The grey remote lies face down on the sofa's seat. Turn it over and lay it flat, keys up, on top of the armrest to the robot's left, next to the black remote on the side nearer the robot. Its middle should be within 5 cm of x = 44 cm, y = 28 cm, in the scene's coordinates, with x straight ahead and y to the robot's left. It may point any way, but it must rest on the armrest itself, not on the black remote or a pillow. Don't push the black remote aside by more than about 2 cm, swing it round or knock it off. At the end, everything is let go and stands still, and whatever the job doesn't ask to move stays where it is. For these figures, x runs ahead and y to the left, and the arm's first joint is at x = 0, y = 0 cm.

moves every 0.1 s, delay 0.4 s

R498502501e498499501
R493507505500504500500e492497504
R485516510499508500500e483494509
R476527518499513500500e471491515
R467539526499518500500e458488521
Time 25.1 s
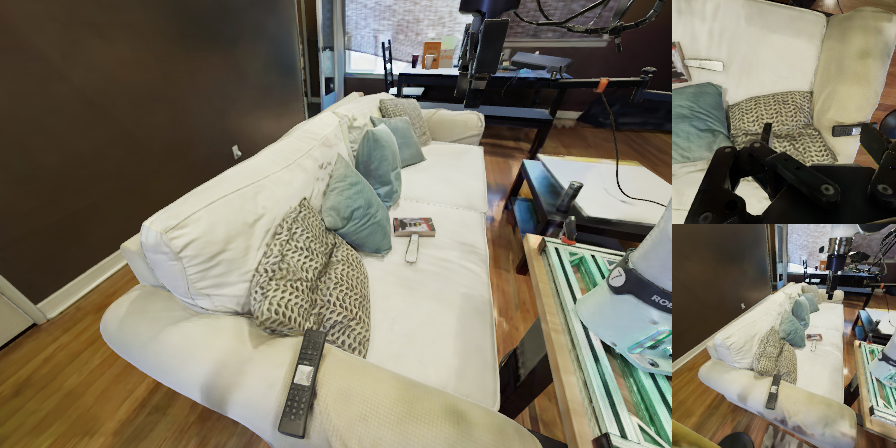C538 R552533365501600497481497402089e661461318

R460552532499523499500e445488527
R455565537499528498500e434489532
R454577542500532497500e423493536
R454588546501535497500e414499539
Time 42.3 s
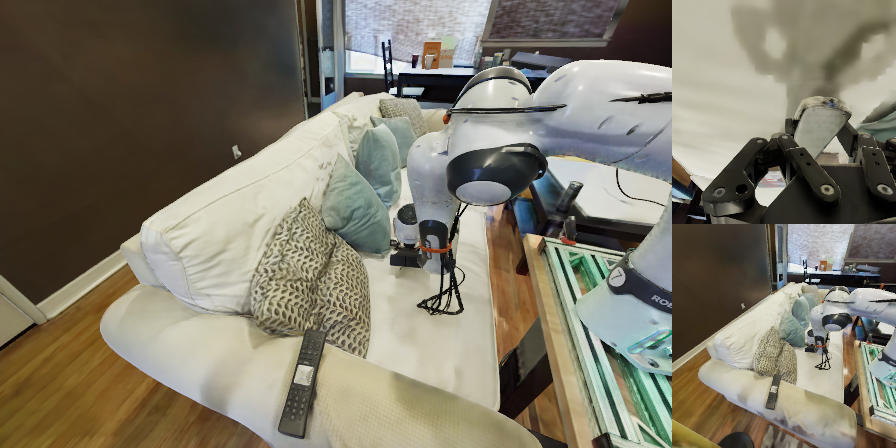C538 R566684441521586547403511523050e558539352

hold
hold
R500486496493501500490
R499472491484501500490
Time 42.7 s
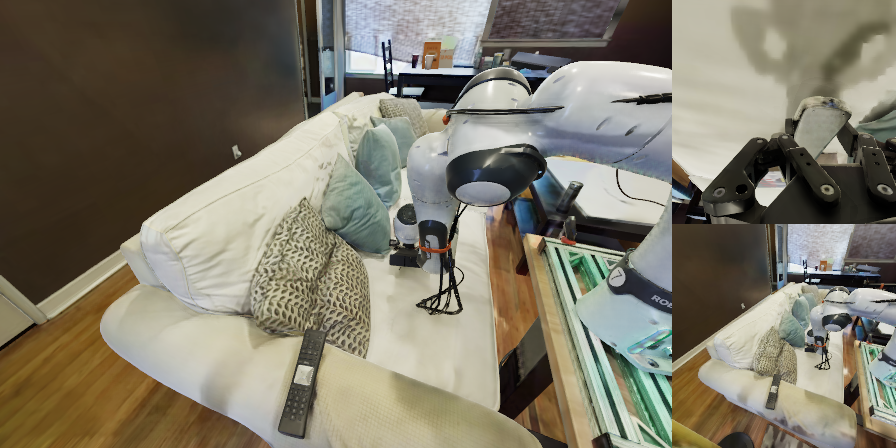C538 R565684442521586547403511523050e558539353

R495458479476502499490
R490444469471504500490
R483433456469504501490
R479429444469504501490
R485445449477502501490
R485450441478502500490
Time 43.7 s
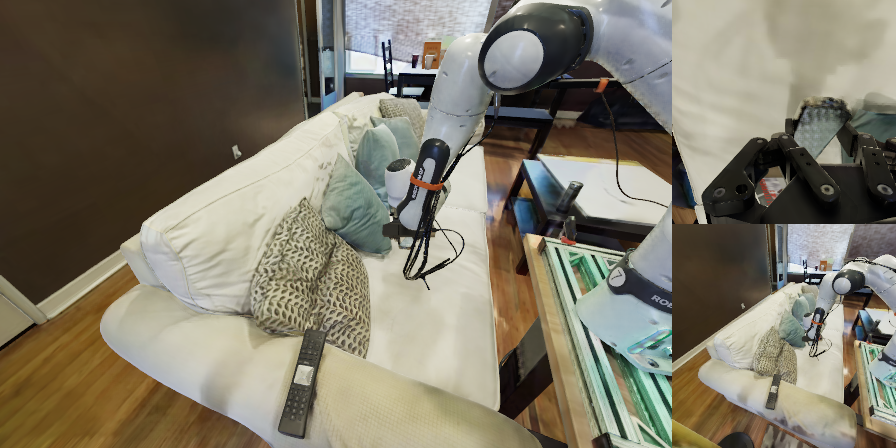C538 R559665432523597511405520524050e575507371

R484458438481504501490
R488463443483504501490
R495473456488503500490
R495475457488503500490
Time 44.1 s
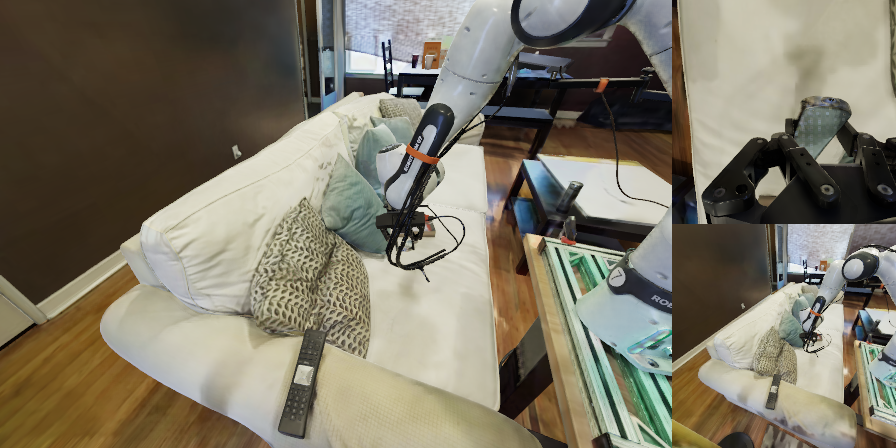C538 R553655414524596489406526522050e582496371

R493475456488503500490
R490472451486504501490
R493475459489503500490
R492474458489503501490
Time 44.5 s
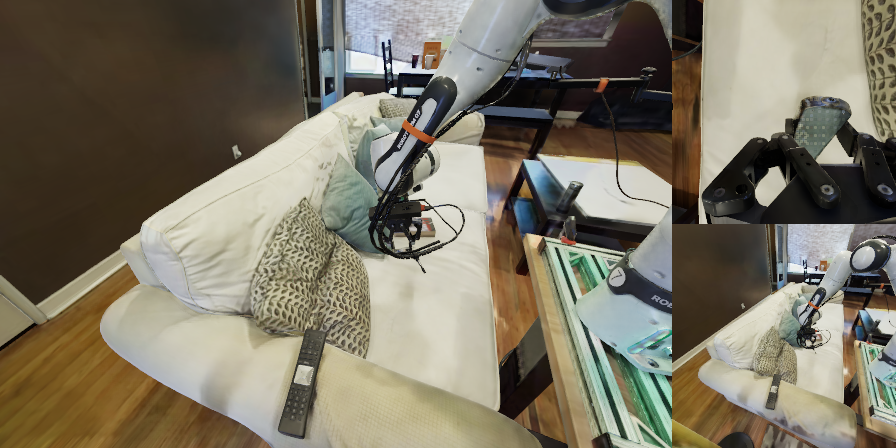C538 R547646401522594474406528522050e586490369

R492474456489503501490
R490473451487504501490
R494476459490503500490
R494476459489503500490
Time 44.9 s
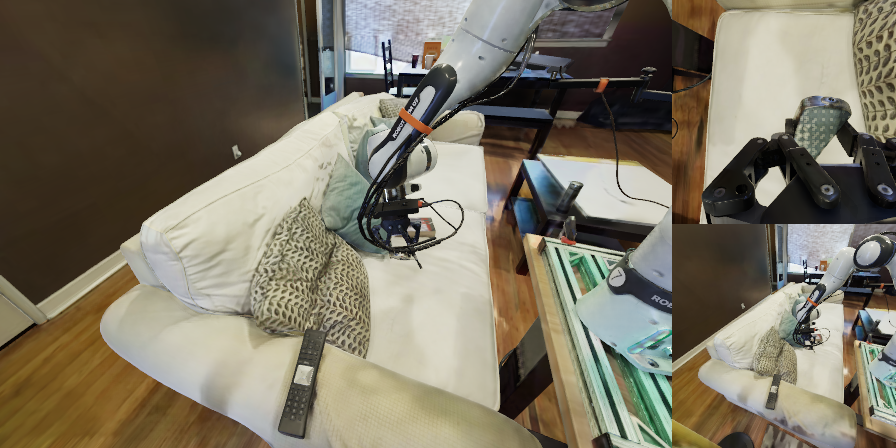C538 R543641391520591463407529522050e587488368

R493475456489504501490
R490474451487505501490
R494477460490503501490
R494477459490503501490
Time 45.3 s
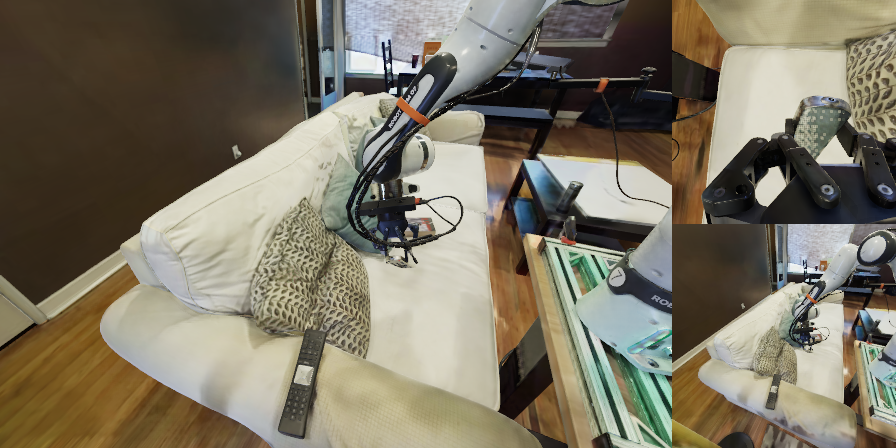C538 R539636381517587453407530522050e589486367

R493477456489504502490
R491475451487505502490
R495479460490503501490
R495479459489503501490
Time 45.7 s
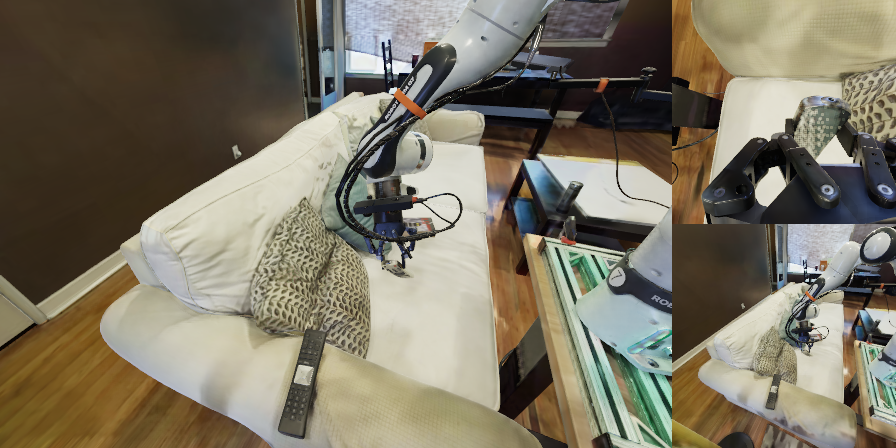C538 R534632370513582444407530522050e589484367

R493478457489504502490
R490476451487505503490
R495480460490504502490
R495479459489503502490
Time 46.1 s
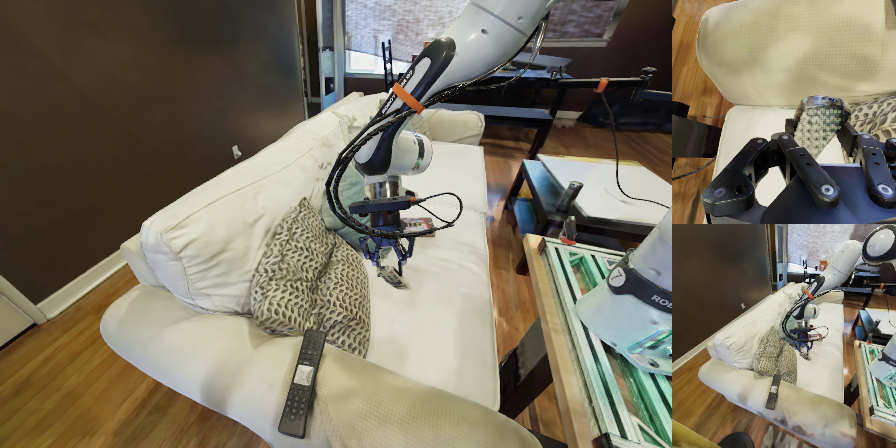C538 R530628360508576436407529523050e590484366

R494479457488504503490
R491477452486505504490
R495481460489504503490
R495482459488504503490
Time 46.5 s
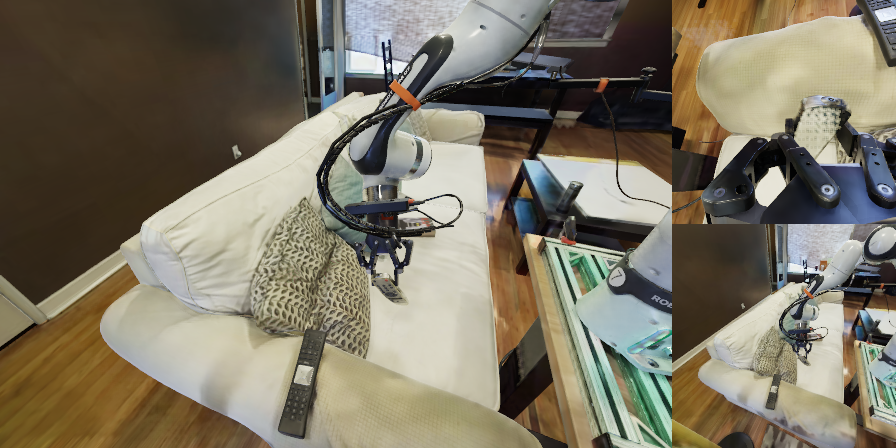C538 R525624349502569428407528524050e590483366

R493482457486504504490
R490482452484505505490
R488484449482505507490
R487486447481505508490
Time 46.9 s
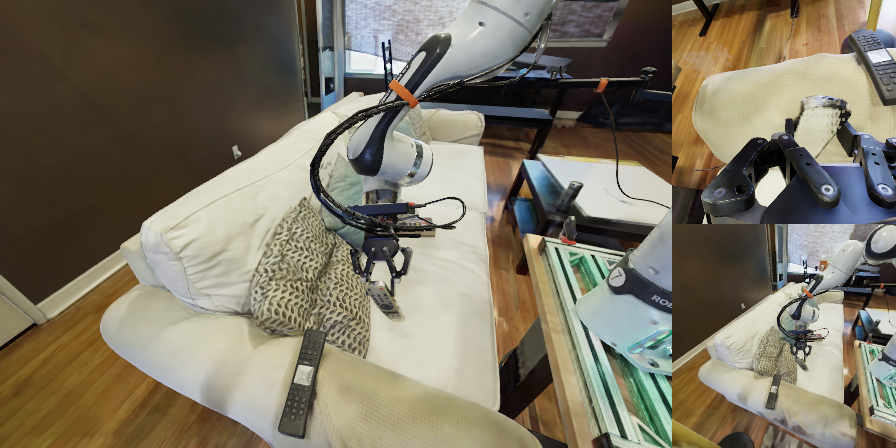C538 R521620338496561421407526525050e591483366

R490489454483505507490
R490491454481505509490
R489491454479506511490
R488494454477506513490
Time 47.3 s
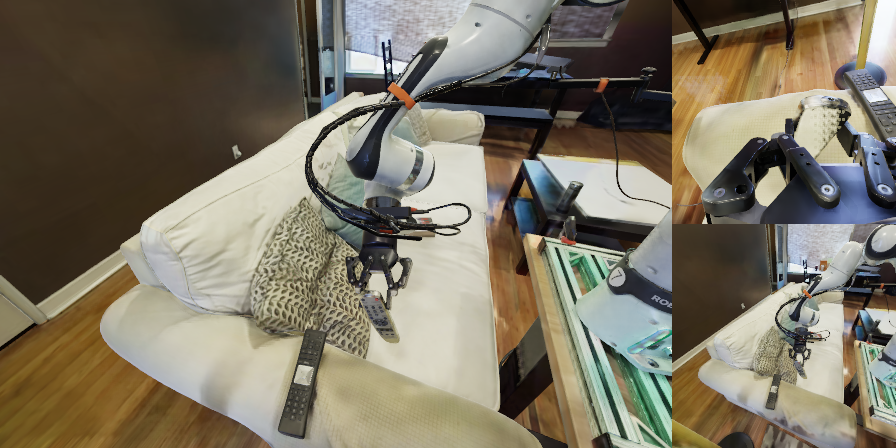C538 R516615327487549413406522526050e590484367

R489498456476506514490
R489503461475505515490
R488507466474505516490
R487511473474504517490
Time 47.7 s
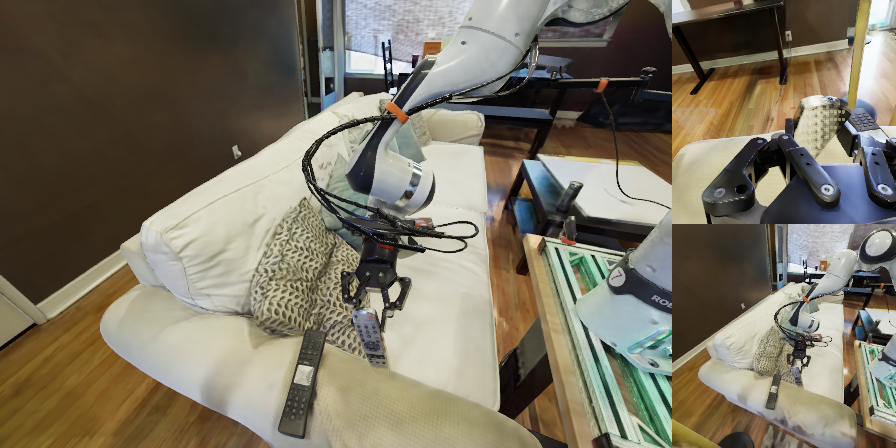C538 R512613316480534408405517528050e589488371

R488515478474504517490
R489523484477503514490
R493530488481502511490
R499536496487500507490
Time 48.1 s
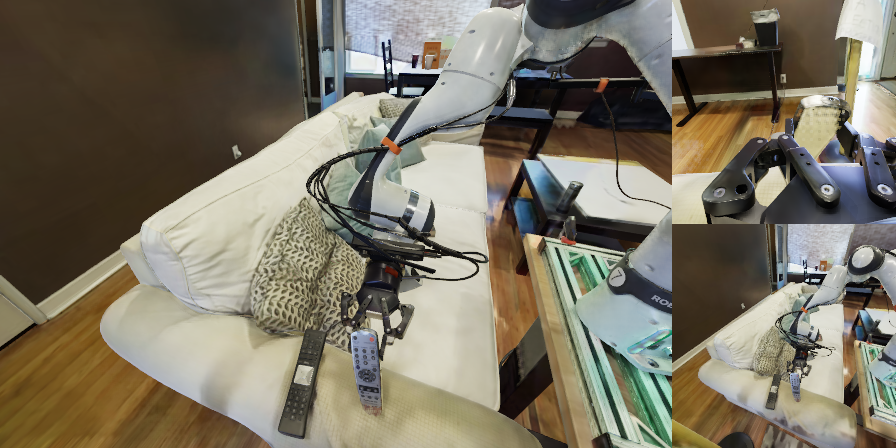C538 R510614304471508405405507529049e585504380

R504537502491498504490
R506533505494497502490
R508529506496496500490
R508529505498496499490
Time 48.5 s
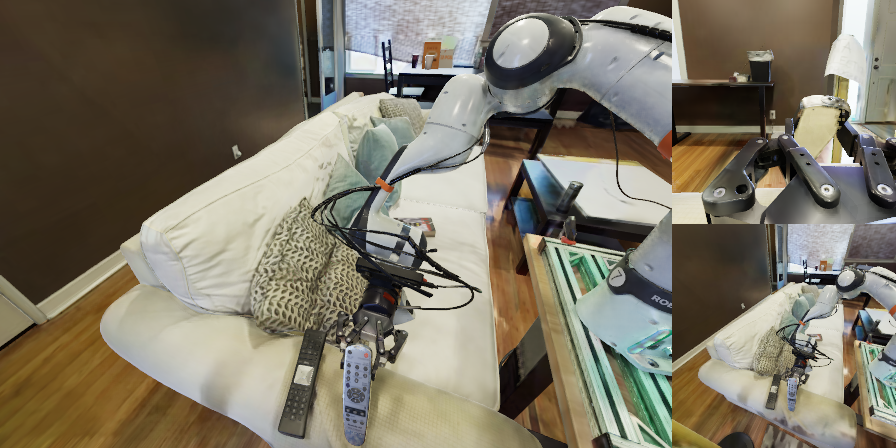C538 R507621301467486407406499534049e583525387

R509530504499495499490
R509530504500495498490
R509529502500495498490
R509525499500495498490
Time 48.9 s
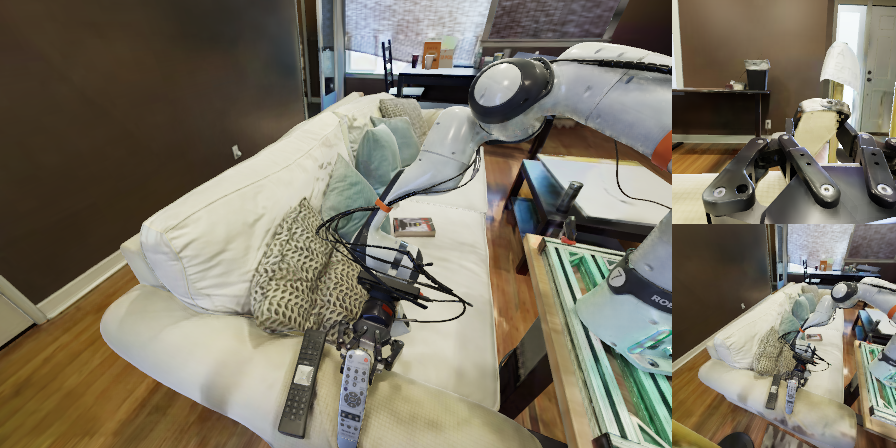C538 R507629304466479409407498536049e583538388

R509522498500495497490
R509520497500495497490e488511489
R509519497500495497490e487509488
R508516496500494497490
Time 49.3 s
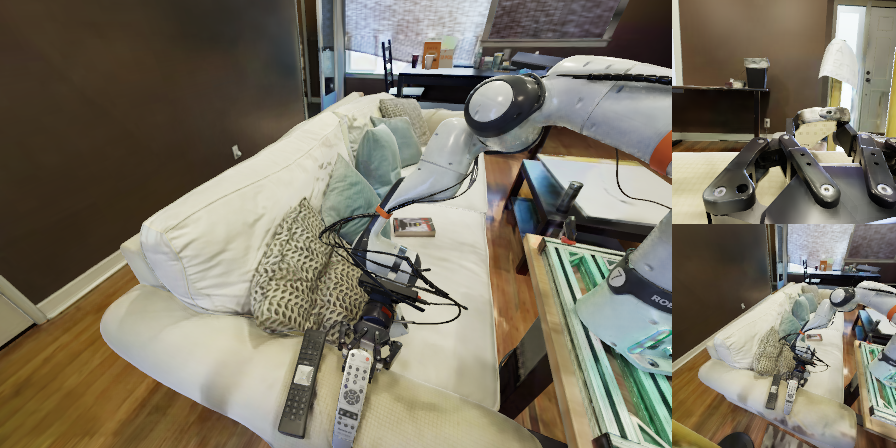C538 R507636307465478409407497536048e583544388

R507516496500495497490
R507516496501495497490
R507516496501496497490
R507517497501496496490
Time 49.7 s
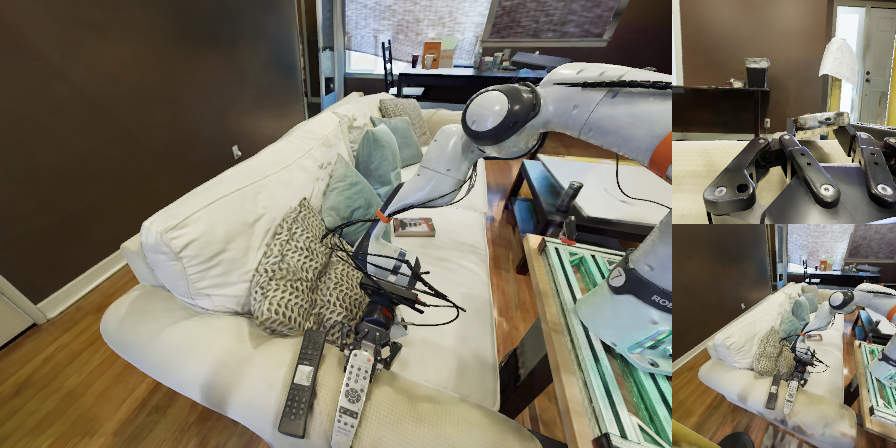C538 R508639308466478409407497536047e583547388

R507515496501496496490
R506514496501496497490e489503490
R506513495501496497490e488502490
R506512494501496497490
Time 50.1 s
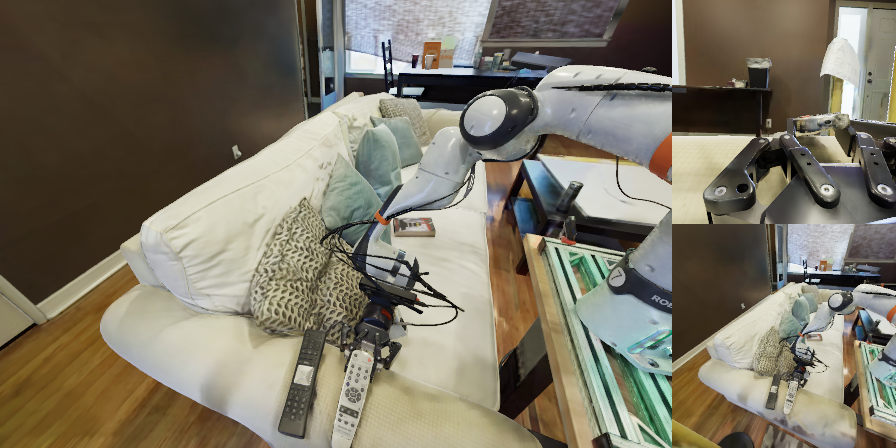C538 R508641309467477409406497535047e582548387

R506511494501496497490
R506511494501496496490
R506510494501497496490
R505508494501497497490
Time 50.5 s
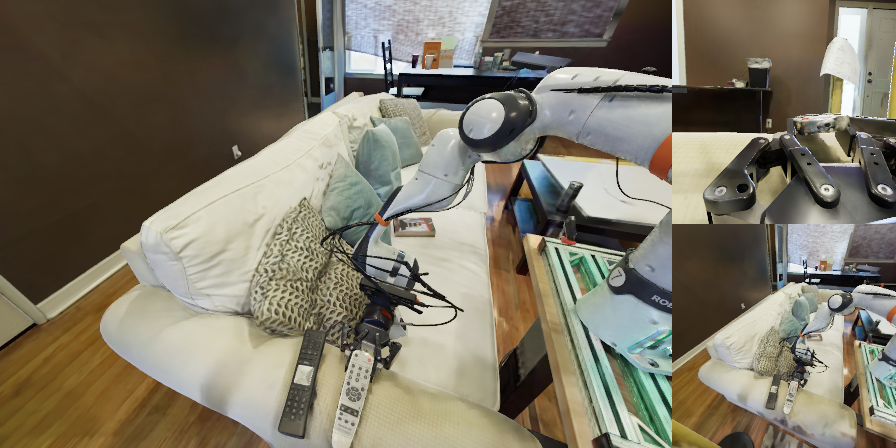C538 R509642310467477409406497535047e582549386

R503505495501498497490
R501502498
hold
hold
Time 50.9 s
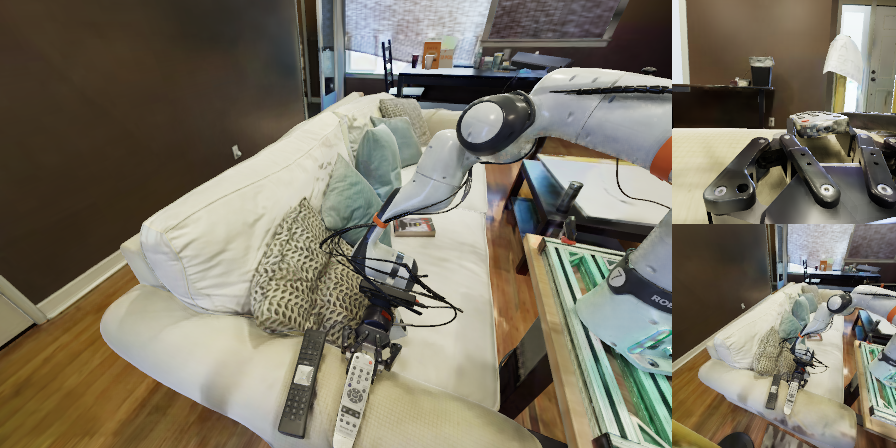C538 R510643309468478408406497533047e580549385

hold
hold
hold
hold
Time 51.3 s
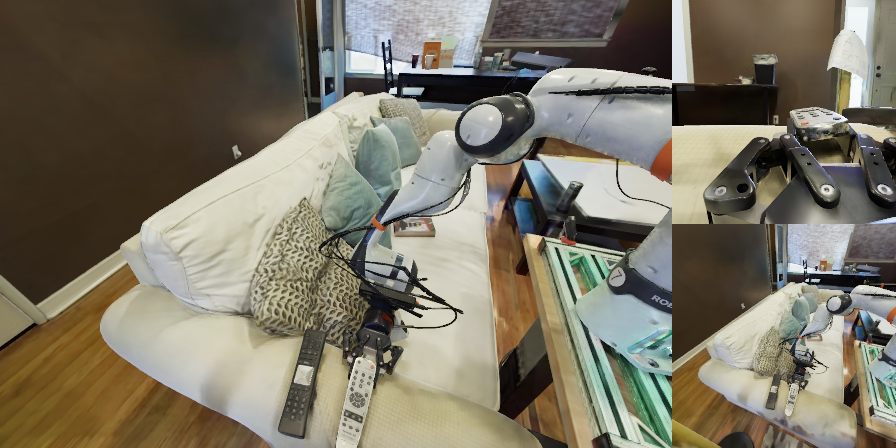C538 R510645308470479407405499531047e579549384

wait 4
R499498501500501500525
R500499501500501500525
R500499501500501500525
R501496499499500501518
R501495497498500501508
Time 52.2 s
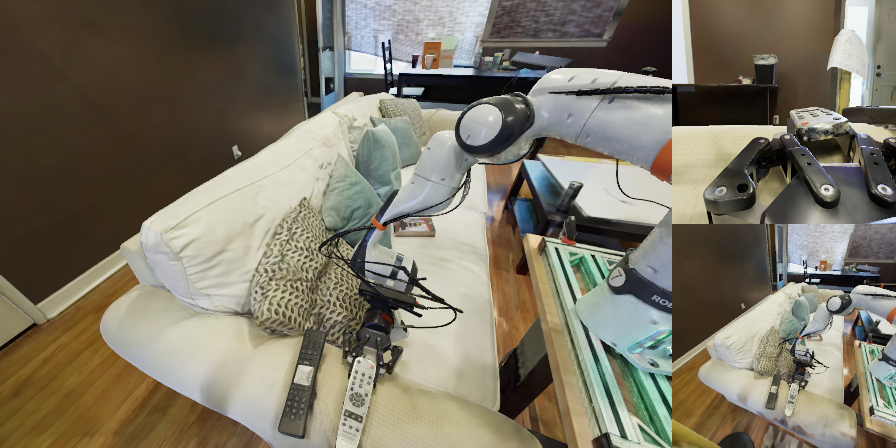C538 R510645308470479407405499531047e579549384

R501494496
R501495496
R501496498
R501497499
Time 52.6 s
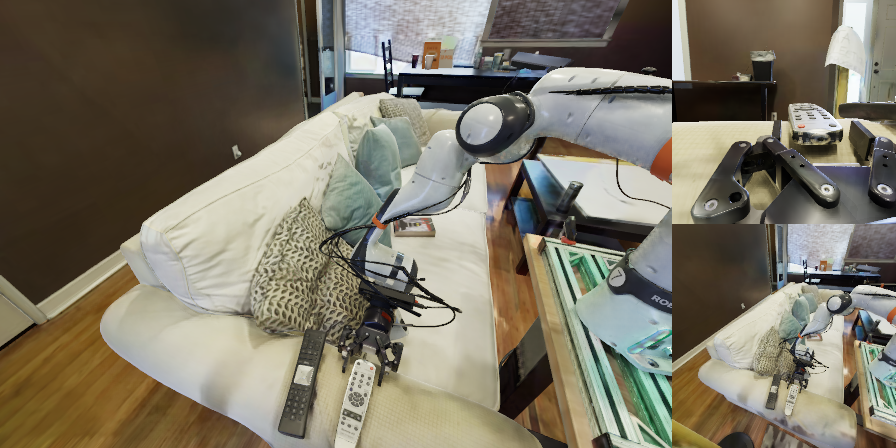C538 R510646309468481407405499532072e579549384

R501498501
R501498501
R501498501
R503495508
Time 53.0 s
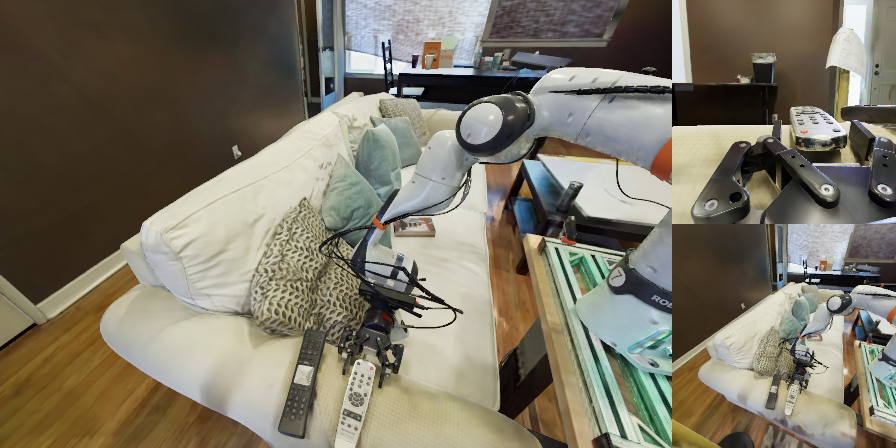C538 R510645308469480407405500532072e579549384

R506493516
R510483527
R515474536
R518458534
R518445529502497499500
R515456516502496498500
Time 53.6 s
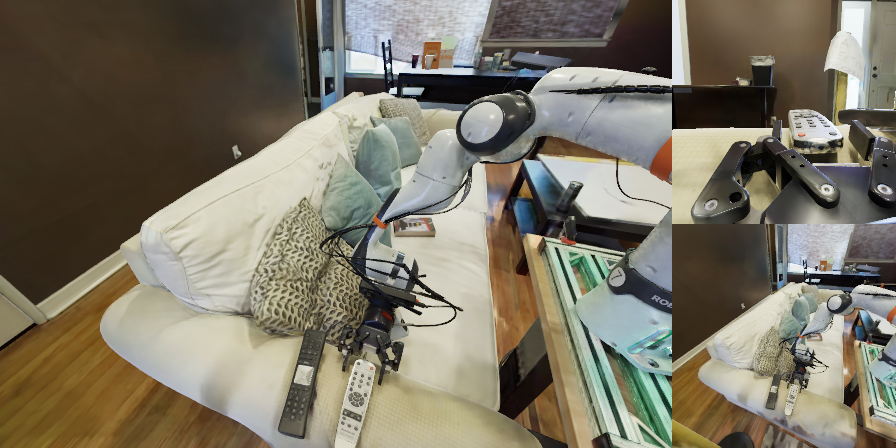C538 R510644309468478408406500533072e580549385

R512472505503496497500
R509487497502496497500
R507497494501496498500
R505503495501497498500
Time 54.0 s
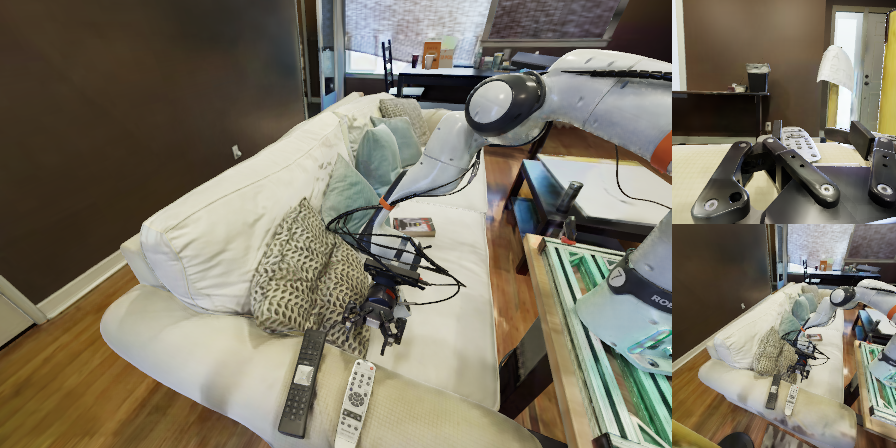C538 R512634320466476409407498535072e584541389

R503505496501498498500
R502505498501498498500
R501505499502498498500
R500505500
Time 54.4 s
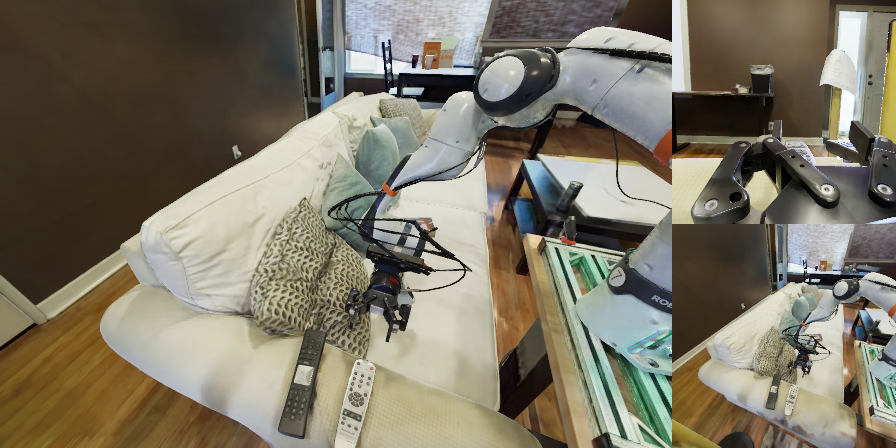C538 R514626322468477408406498534072e586532390

R499504501
R498502501
R498501502
R498500502
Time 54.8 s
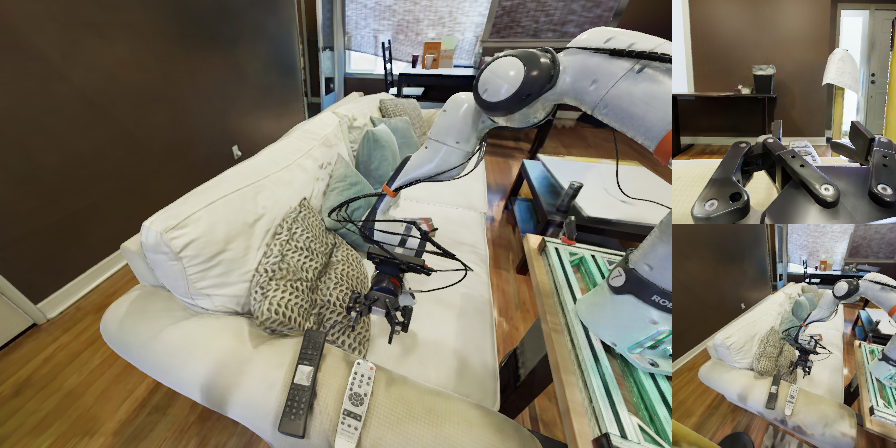C538 R515626321468478408405499532072e585532390

R499500501
hold
hold
hold
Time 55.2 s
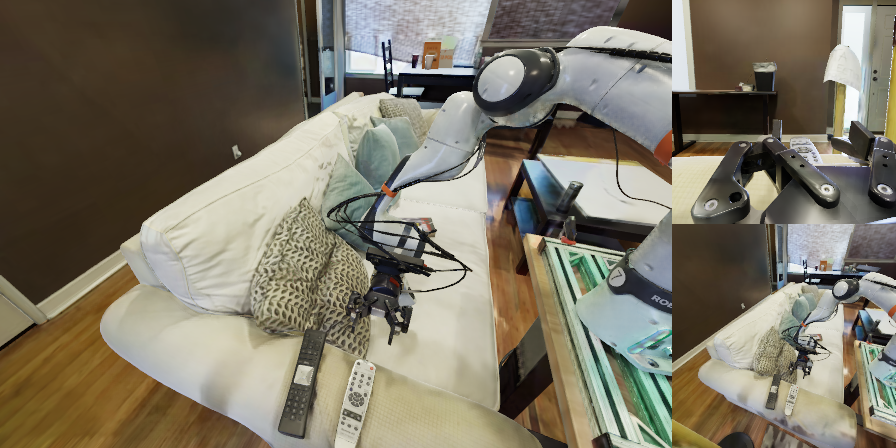C538 R515627321469479407405500532072e585532390

hold
hold
hold
hold
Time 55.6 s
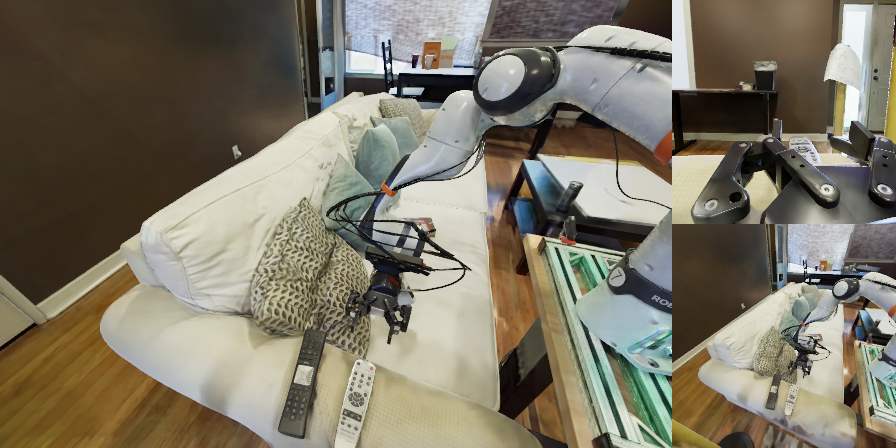C538 R514627321469480407405499532072e585532390

hold
hold
hold
hold
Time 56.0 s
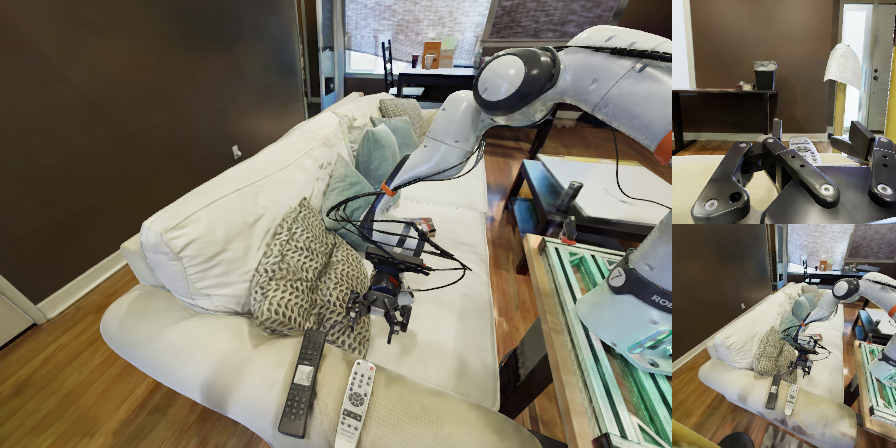C538 R514627321469480407405499532072e585532390

hold
hold
hold
hold
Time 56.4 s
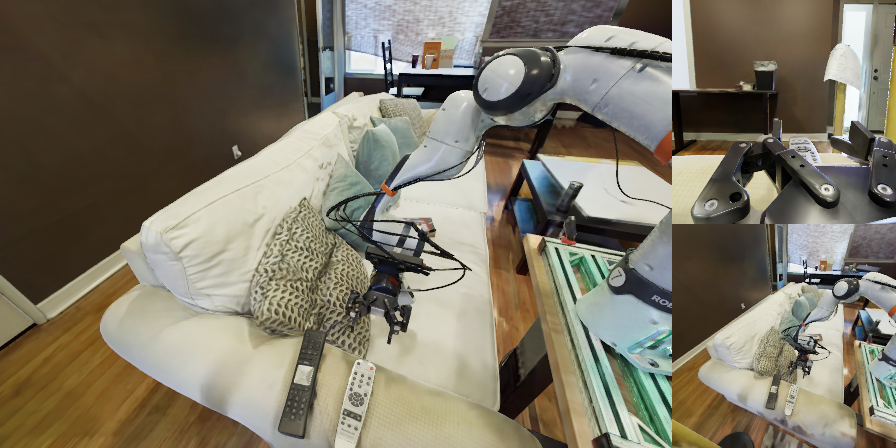C538 R514627321469480407405499532072e585532390

done
